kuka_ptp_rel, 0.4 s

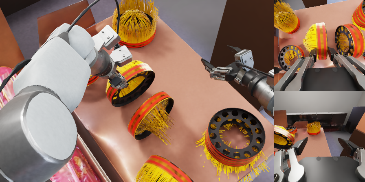R joints -65 44 21 132 54 -31 29, 540 -205 910, 95 16 -26, 16 -99 0, 100. L joints 104 68 -53 -89 -95 12 42, 554 93 902, 17 -39 -90, -97 -23 -8, 32. Camera 34 260 1710, 49 -20 -85, -38 -93 0

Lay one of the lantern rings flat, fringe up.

L: PTP_REL {A1 0.12, A2 0.44, A3 0.13, A4 0.42, A5 7.53, A6 -7.09, A7 1.65}
L: GRIP(14.6)
